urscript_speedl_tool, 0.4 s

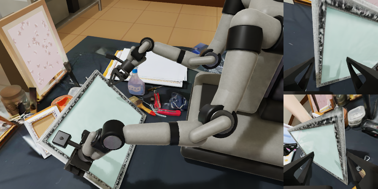R -142 606 807, -68 62 -39, 2 54 84, 90. L -224 637 441, -54 72 44, 33 -29 90, 90. Camera 814, 0 64 77, 100 0 0

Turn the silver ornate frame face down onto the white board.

speedl(in_tool([0.021, -0.081, -0.081, 0.07, 0.25, -0.25]), a=5) # right
rq_move(3) # right
speedl(in_tool([0.046, 0.041, -0.065, -0.10, 0.53, 0.22]), a=5) # left
rq_move(3) # left
